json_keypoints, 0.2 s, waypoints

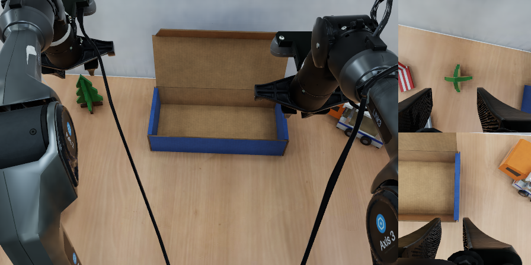R 375 -118 141, 28 2 -96, 4 -100 -1, 25. L 447 290 135, 33 8 -94, 23 -97 0, 49. Camera -30 23 655, 56 4 -83, 7 -100 0
{"right": {"points": [340.9, -120.6, 256.1, 373.8, -95.5, 141.2, 375.6, -140.7, 140.7]}, "left": {"points": [408.0, 279.9, 248.1, 455.3, 256.0, 135.0, 439.4, 323.4, 135.3]}}

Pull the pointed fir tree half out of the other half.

{"right": {"points": [340.8, -120.5, 256.1, 373.7, -95.1, 141.2, 375.4, -140.9, 140.7]}, "left": {"points": [409.2, 281.7, 247.5, 457.4, 258.4, 134.6, 441.0, 326.0, 135.1]}}
